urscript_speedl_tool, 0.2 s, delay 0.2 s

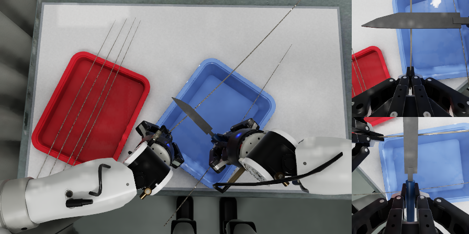R 93 641 42, -27 95 18, 69 6 72, 16. L -29 682 60, 13 91 38, 69 19 -69, 4. Camera 837, -1 99 15, 100 1 0

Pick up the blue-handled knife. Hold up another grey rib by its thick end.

speedl(in_tool([-0.006, -0.043, 0.038, 0.00, 0.00, -0.01]), a=5) # right
rq_move(255) # right
speedl(in_tool([0.000, 0.000, 0.000, 0.00, 0.00, 0.00]), a=5) # left
rq_move(255) # left
